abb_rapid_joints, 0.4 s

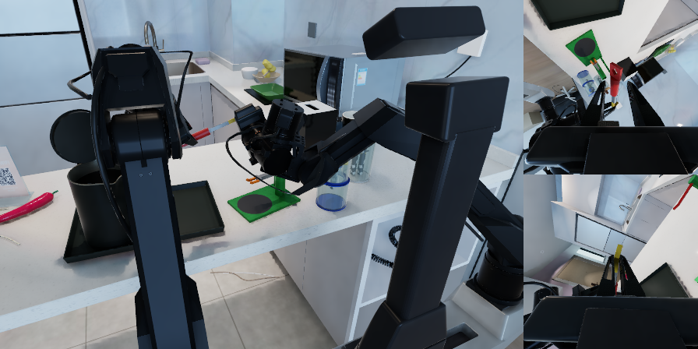R joints 61 137 -97 -58 -62 55, 401 91 272, 100 -3 9, 8 -33 -94, 8. L joints -4 108 -102 45 -32 -100, 414 206 246, 47 -56 -68, 85 8 52, 37. Camera -278 333 533, 80 -34 -49, -39 -92 0
T_ROB_R: MoveAbsJ [60.7,137.4,-97.1,-58.1,-62.5,54.9], vmax, fine, tool0;
T_ROB_R: g_MoveTo 8.5;
T_ROB_L: MoveAbsJ [-4.3,107.6,-101.7,44.6,-31.8,-99.8], vmax, fine, tool0;
T_ROB_L: g_MoveTo 37.1;

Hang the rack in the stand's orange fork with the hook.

T_ROB_R: g_MoveTo 0.0;
T_ROB_L: MoveAbsJ [-5.6,108.2,-100.6,43.1,-31.2,-100.5], vmax, fine, tool0;
T_ROB_L: g_MoveTo 26.4;
